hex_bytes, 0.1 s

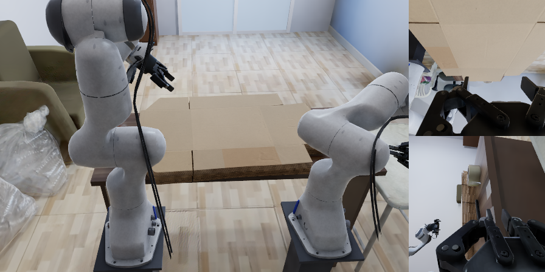R 799 876 1072, -76 17 63, 18 98 -5, 23. L -128 621 1180, 70 71 4, -5 0 100, 87. Camera 895, 0 60 80, 100 0 0

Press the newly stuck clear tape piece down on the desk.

7FC7B780E6DA784783DBC80080080080080080000D
